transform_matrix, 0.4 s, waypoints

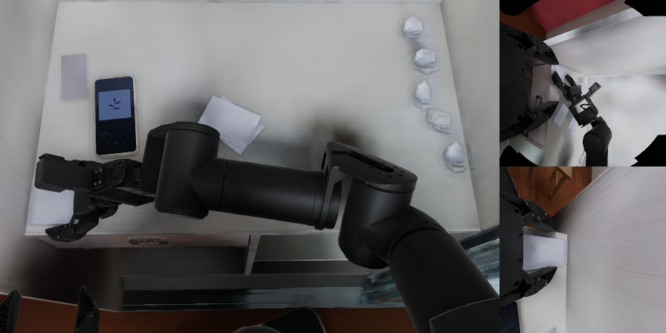R 462 186 13, 24 73 -64, 95 -32 0, 89. L 292 180 140, 92 -26 -31, -27 -96 0, 92. Camera 145 -48 846, 30 -14 -94, -35 -94 3
right matrix: 0.203 0.949 0.243 0.462 0.609 -0.316 0.727 0.186 0.767 0.000 -0.642 0.013; gripper: 0.089
left matrix: 0.297 -0.272 0.915 0.292 -0.086 -0.962 -0.258 0.180 0.951 -0.002 -0.309 0.140; gripper: 0.092

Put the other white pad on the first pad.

right matrix: 0.203 0.948 0.246 0.457 0.608 -0.319 0.727 0.165 0.768 0.001 -0.641 0.065; gripper: 0.090
left matrix: 0.297 -0.270 0.916 0.293 -0.085 -0.963 -0.257 0.180 0.951 -0.001 -0.309 0.140
